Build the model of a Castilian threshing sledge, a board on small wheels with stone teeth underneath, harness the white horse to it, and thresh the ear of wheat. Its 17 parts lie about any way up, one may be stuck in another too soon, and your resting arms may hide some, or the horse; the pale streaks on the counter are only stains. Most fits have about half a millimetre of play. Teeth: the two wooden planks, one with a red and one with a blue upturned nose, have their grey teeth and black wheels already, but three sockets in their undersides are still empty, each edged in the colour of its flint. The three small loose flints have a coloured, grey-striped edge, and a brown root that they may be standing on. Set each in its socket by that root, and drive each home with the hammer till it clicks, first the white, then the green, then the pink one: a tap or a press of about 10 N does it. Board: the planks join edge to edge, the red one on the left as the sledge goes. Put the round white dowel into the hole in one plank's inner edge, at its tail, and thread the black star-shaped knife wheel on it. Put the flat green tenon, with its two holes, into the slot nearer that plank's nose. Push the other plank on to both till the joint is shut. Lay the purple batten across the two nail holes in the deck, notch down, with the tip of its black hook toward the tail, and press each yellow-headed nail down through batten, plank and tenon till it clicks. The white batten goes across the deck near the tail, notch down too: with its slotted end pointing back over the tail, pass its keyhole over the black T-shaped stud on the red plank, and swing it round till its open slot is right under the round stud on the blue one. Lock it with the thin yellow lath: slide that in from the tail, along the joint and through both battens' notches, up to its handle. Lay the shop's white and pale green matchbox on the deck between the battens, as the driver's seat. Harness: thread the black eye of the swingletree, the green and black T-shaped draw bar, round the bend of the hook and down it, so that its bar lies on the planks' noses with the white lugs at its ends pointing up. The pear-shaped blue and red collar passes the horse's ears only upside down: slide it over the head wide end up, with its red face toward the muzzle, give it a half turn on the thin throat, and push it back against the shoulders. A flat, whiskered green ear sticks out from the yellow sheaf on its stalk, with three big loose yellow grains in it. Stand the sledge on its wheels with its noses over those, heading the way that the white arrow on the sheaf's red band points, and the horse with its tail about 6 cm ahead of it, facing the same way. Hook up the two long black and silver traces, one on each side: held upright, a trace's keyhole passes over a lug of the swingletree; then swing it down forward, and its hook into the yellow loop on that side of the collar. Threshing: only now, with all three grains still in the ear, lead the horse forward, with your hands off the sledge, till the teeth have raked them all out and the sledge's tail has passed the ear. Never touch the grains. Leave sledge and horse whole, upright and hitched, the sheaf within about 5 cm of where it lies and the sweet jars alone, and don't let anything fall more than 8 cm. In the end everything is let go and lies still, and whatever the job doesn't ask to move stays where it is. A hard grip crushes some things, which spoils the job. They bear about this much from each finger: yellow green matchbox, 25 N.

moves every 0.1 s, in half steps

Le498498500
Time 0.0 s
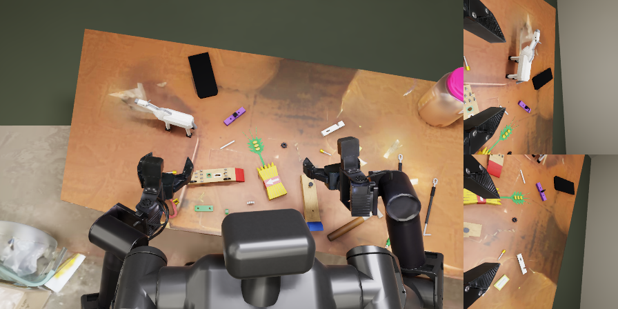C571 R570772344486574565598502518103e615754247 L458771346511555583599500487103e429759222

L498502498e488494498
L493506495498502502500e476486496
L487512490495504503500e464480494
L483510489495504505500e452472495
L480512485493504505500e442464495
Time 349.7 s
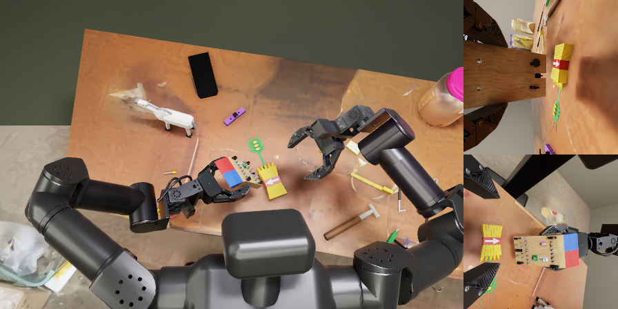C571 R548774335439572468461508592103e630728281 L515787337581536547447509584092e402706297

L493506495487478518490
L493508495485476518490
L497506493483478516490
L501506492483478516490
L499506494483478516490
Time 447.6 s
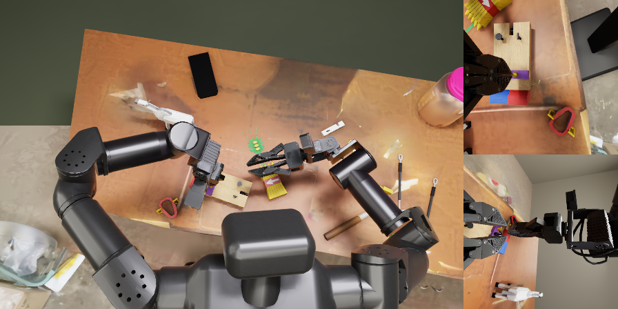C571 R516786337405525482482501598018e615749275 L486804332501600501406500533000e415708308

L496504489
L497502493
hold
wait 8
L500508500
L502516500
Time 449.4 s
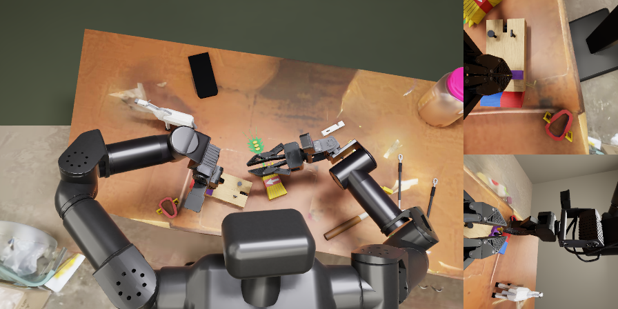C571 R516786337405525482482501598018e615749275 L485809330500600500405500532000e415710308

L502518500
L502516500
L502508500
L502506502
L502506502
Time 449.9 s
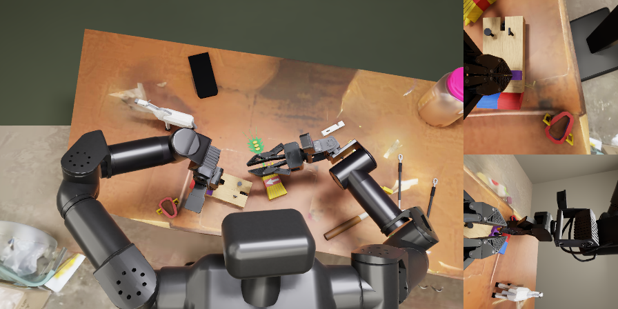C571 R516786337405525482482501598018e615749275 L485812330501600500405500533000e416711308

L502506502
L502506502
L500506502
L500506500
L502506500
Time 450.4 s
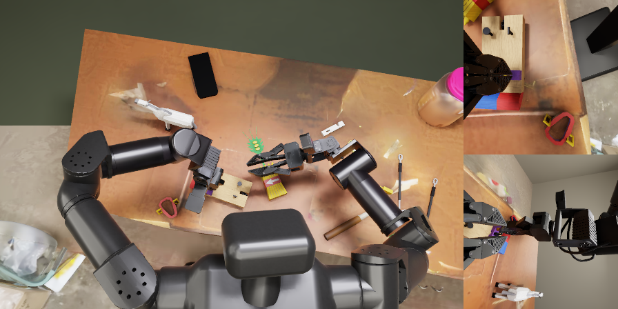C571 R516786337405525482482501598018e615749275 L485813330501600500405501533000e416712308

L502506500
L500508502
L500510502
L498510502
L498512502
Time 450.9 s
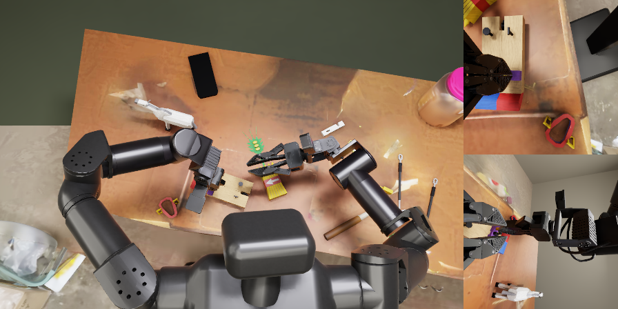C571 R516786337405525482482501598018e615749275 L486813330501600500406501533000e417712308

L495514503
L500500500
L500500500500500500500
hold
hold
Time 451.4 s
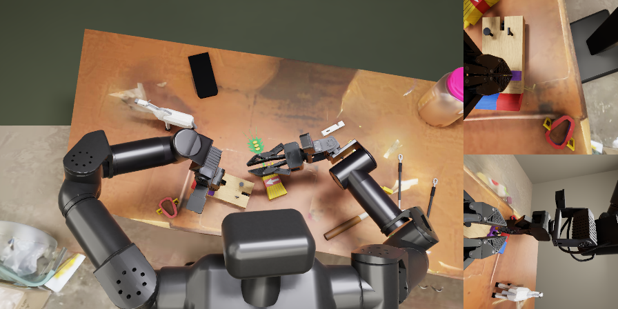C571 R516786337405525482482501598018e615749275 L487813329502600500406502533000e417712309

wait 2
L498500502
L498496502
L498494502
L498492502
L499470504500500500536
L499450504500500500536
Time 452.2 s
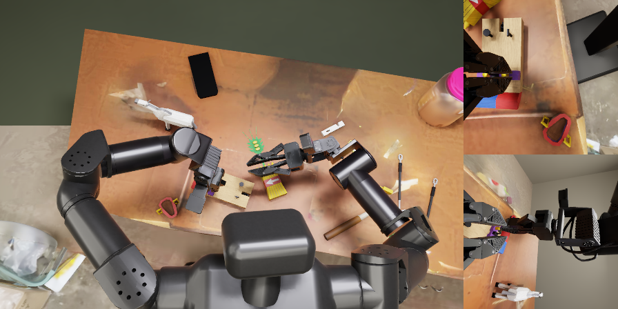C571 R516786337405525482482501598018e615749275 L486811328501600498406502533005e416711308

L500442510504502499529
L501442508504502499512
L501464506
L503484509
L501496504
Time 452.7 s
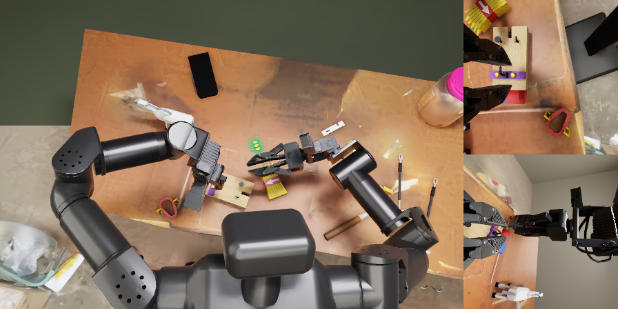C571 R516786337405525482482501598018e615749275 L486801329502600499406502533034e414706308

L501496504
L501496504
L501496504
L501496504
L501496504
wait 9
R499502508498504500500e500498502
R497510530492510497500e500492514
R501522559483518489500e501482531
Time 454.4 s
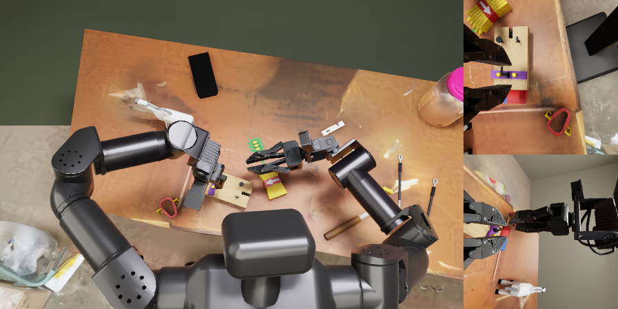C571 R515786340404525485485503599018e614748276 L487800329502600500406502533034e414706308

R509536586479528480500e503472545
R524550607474536474500e506462554
R547568617471542465500e505452559
R578582621473546455500e506442564
R615586617474550447500e509434562
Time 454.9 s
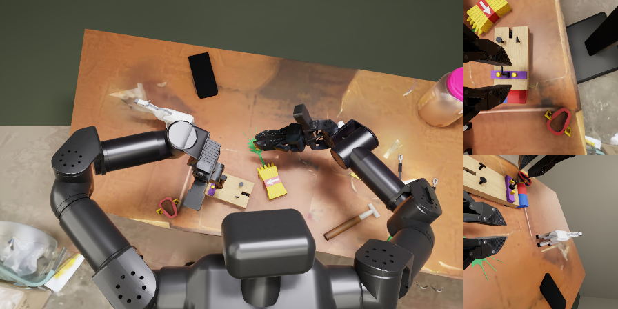C571 R526805369416553512531528591018e615737291 L487800329502600500406502533034e414706308

R653582607475552441500e509428558
R687568588477550440500e508424550
R708544569481548438500e510424542
R716522546483544441500e509428534
R701498525486538447500e508434526
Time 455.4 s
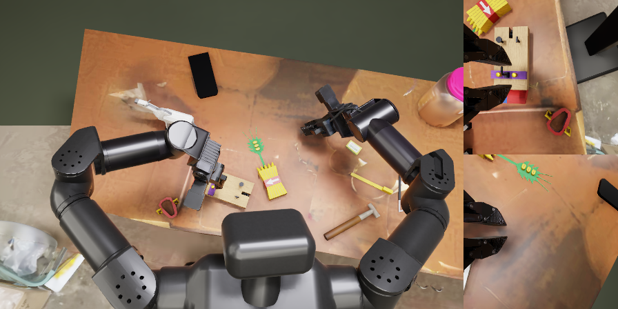C571 R574820386464590524578514561018e617720302 L487800329502600500406502533034e414706308

R676484511489532456500e507444517
R633478503491524466500e504458513
R581482500495514481500e503476507
R532490501499506494500e502490502
R512496500
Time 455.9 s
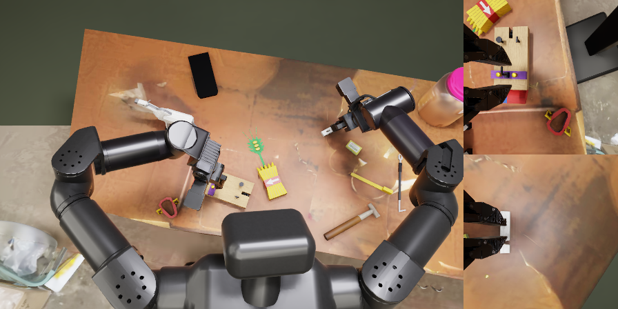C571 R597817387487596523588501548018e618712304 L487800329502600500406502533034e414706308

R506500499
hold
hold
hold
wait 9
R497510504500500500540
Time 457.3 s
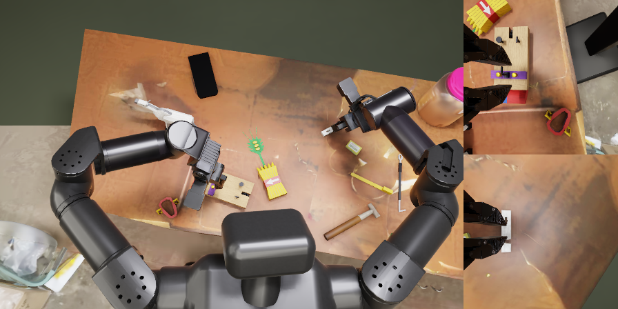C571 R598817386487597523588501548018e618712304 L487800329502600500406502533034e414706308

R497518506500500500540
R491524505498500500540
R491524503498500500540
R493516503500498500540
R496510499500498500533
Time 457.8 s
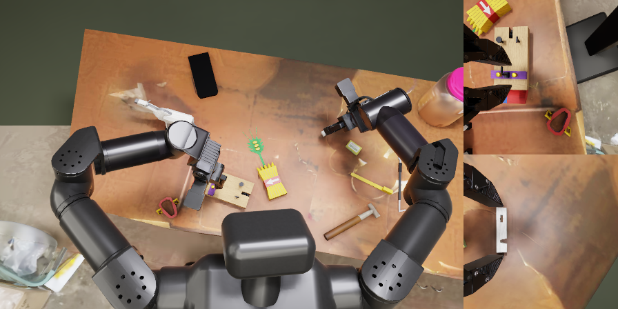C571 R598821388487596523588501547089e615714306 L487800329502600500406502533034e414706308

R496504497500500500520
R494510499498500500508
R491516503
R493518503
R494516501
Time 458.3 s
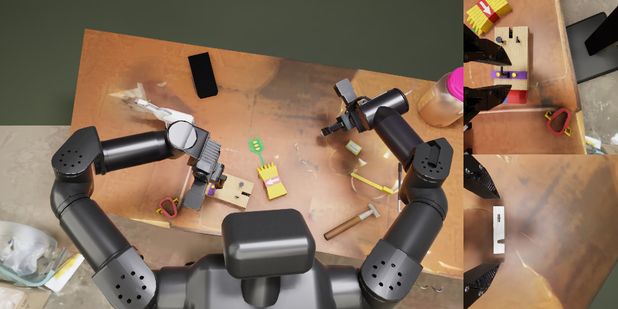C571 R597823389487597523588501547103e614715307 L487800329502600500406502533034e414706308

R496514501
R494514501
R494514501
R494512499
R494510499
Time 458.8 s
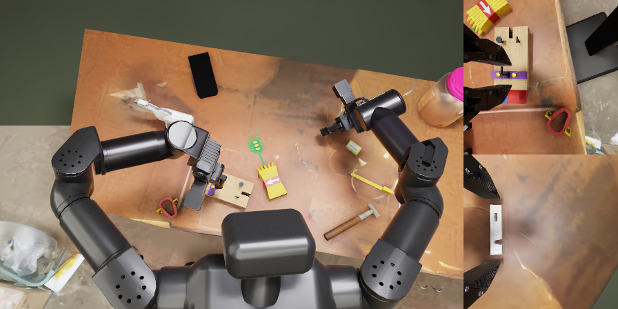C571 R597825390487597523588501547103e611717307 L487800329502600500406502533034e414706308

R496510499
R496510499
R496510499
R494512499
R494508497
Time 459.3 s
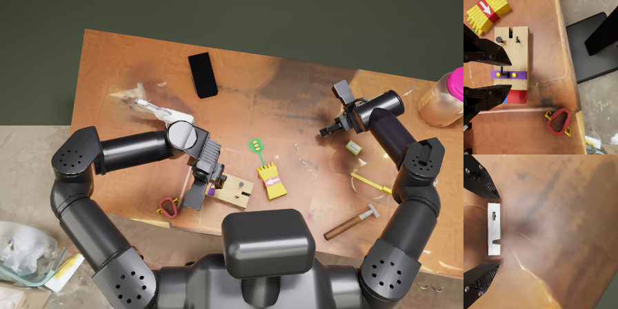C571 R597827390487597523588501547103e610718308 L487800329502600500406502533034e414706308

R494508497
R496510499
R496512499
R496512497
R496510497
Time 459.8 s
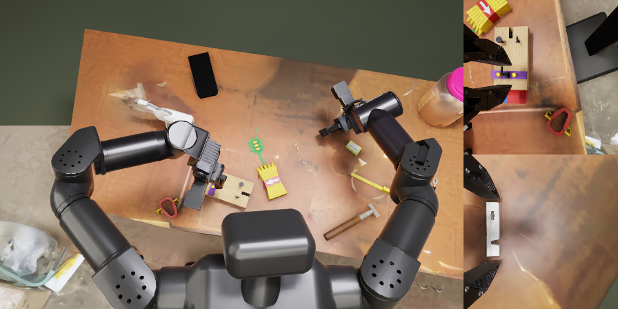C571 R597829390487597523588501547103e609719308 L487800329502600500406502533034e414706308

R494508499
R494506499500498500460
R494504499500498500460
R496502497500498500460
R497500495500500500460
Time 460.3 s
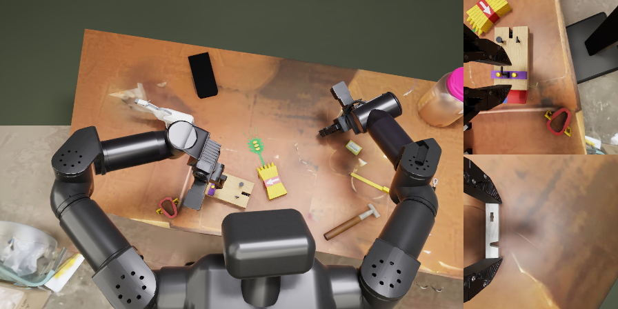C571 R596829390487596523588500547091e609719308 L487800329502600500406502533034e414706308

R499498496500500500460
R497500495498500500460
Re491504505
R496500499
R494500499
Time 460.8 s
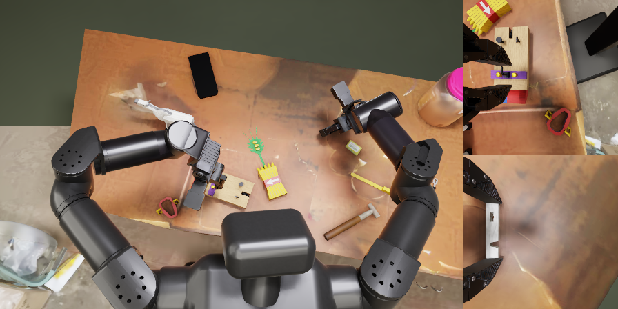C571 R597829390488597523588500547091e609719308 L487800329502600500406502533034e414706308

R496502497
R496502497
R496502497
R496502497
R496502497
R496502497
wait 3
R498468500
R500436500
R505412509
R505410509
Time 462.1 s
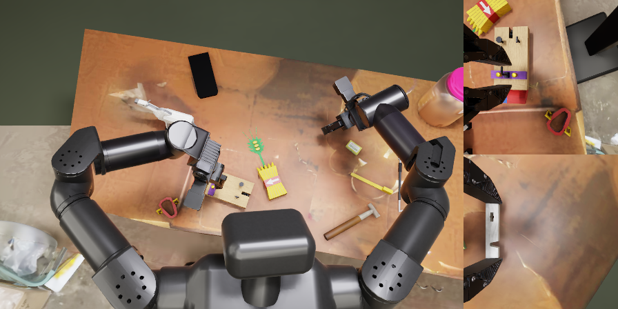C571 R596817388488597521588501547091e614714307 L487800329502600500406502533034e414706308

R501444508
R501478508
hold
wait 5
L504502499496496499500e500504500
L515504492489484494500e499518496
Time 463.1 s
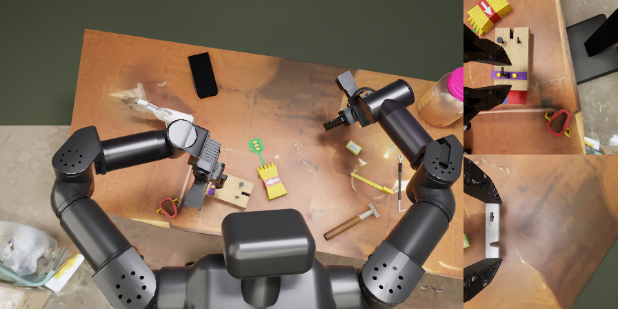C571 R596813389488597522588500547091e616711306 L488800329503600498405503531034e414707308

L531506485480470487500e494536487
L540508480469456479500e491552478
L543510482459444475500e488564470
L538510488451436474500e488572462
L529510494445430473500e487576453
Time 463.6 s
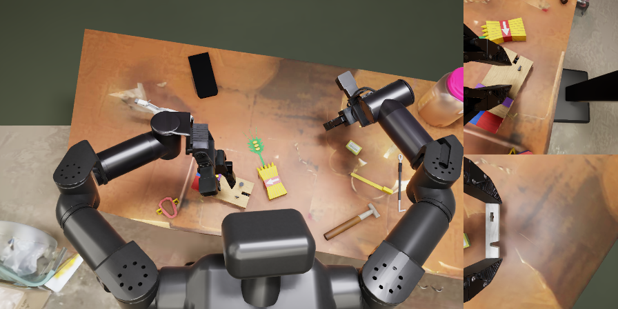C571 R596813389488597522588500547091e616711306 L499799327531591473405526481034e412720302

L516510504441426475500e484576445
L498514510439424476500e483570439
L479518515439426478500e484562435
L461524516440432481500e484554435
L453526517448440482500e485544439
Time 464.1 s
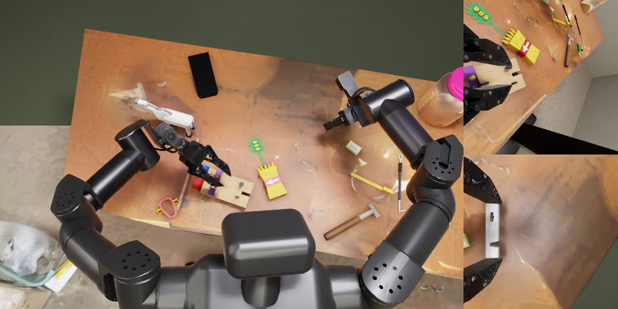C571 R596813389488597522588500547091e616711306 L499799331567565464441517422034e409734289

L449526512458450485500e488534446
L454524507467462489500e490524458
L469518501479478495500e494514475
L484512498490492498500e498506490
L494504497
